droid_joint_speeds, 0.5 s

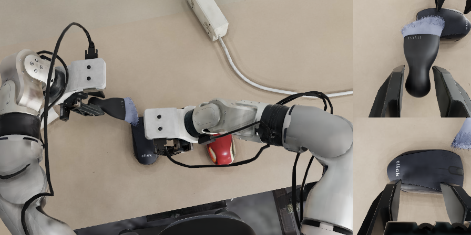R joints -93 -41 100 1 72 17 21, 267 47 41, -1 61 -79, 100 1 -1, 42. L joints -87 50 -85 53 -42 -5 -86, 335 144 87, -11 -54 -83, -99 7 9, 28. Camera 73 33 934, 25 -3 -97, -11 -99 0

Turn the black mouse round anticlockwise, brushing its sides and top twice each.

[0.01, -0.01, -0.01, -0.01, -0.01, 0.00, -0.01, 0.47, -0.01, 0.01, -0.01, -0.02, -0.01, 0.01, 0.01, 1.00]
